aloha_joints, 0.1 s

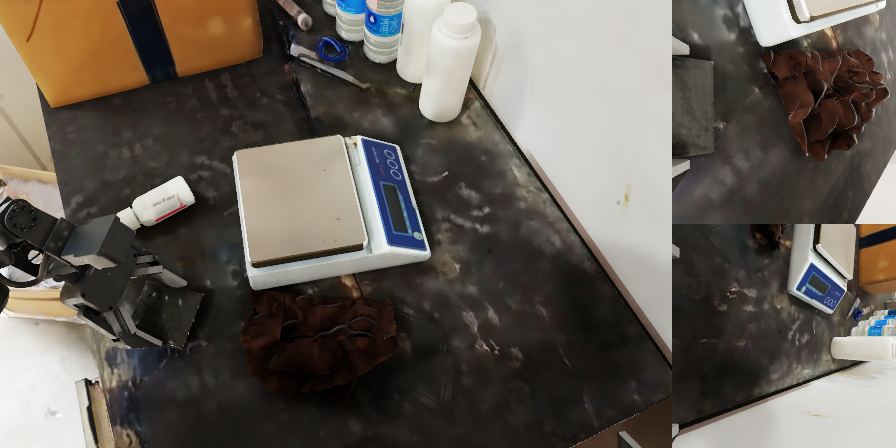R joints 54 -8 -41 -159 -23 48 31, 260 -330 134, 79 21 -57, 26 -97 1, 107. L joints -48 45 -57 -71 12 -7 -81, 448 186 31, -22 -63 -75, -94 33 1, 76. Camera 154 0 742, 49 -4 -87, -9 -100 0
[-0.836, 0.792, -0.989, -1.242, 0.211, -0.131, -1.407, 0.71, 0.934, -0.146, -0.718, -2.772, -0.395, 0.834, 0.533, 1.00]

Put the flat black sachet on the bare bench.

[-0.818, 0.778, -0.972, -1.215, 0.198, -0.158, -1.404, 0.61, 0.934, -0.146, -0.718, -2.772, -0.395, 0.834, 0.533, 1.00]
